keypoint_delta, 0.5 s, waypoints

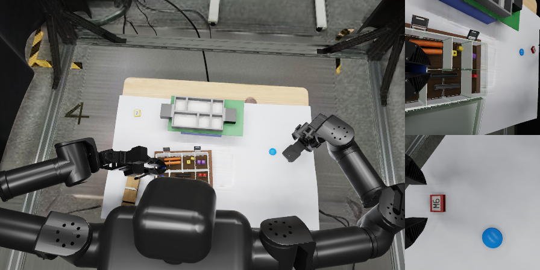R 406 1208 381, 13 98 12, -68 0 74, 45. L -130 1156 264, 71 70 3, 4 1 -100, 8. Camera 1252, 1 95 32, 100 -1 0

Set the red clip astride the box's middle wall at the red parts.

R500500500503500497497500503 L500512499500500506500500490
